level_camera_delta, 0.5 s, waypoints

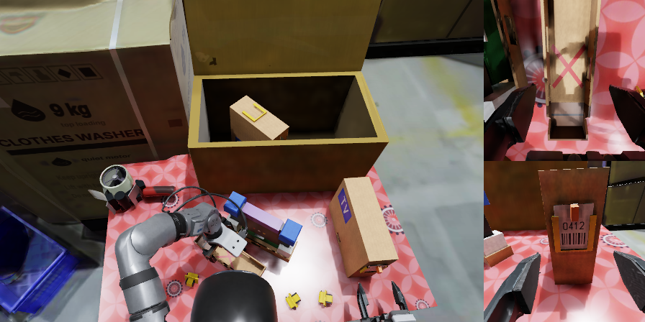R 338 800 145, -6 0 100, 100 1 6, 79. L -58 841 257, 20 97 -15, -56 -1 -83, 78. Camera 899, 0 83 55, 100 0 0

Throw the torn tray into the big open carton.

R500500500500500500501 L503500499500501499501
